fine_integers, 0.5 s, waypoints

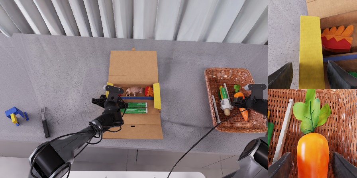R 403 -525 43, 62 7 -78, 8 -100 -3, 52. L 392 113 57, 68 22 -70, -1 -95 -32, 45. Camera -3 -10 854, 49 0 -87, 1 -100 0
40348,-52482,4281,-29139,-1036,-10138,5245,39218,11264,5743,-26464,1847,-10305,4491

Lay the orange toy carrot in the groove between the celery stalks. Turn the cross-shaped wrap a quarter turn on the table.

40345,-52348,4276,-29124,-1016,-10123,4253,39218,11265,5744,-26461,1850,-10313,3646
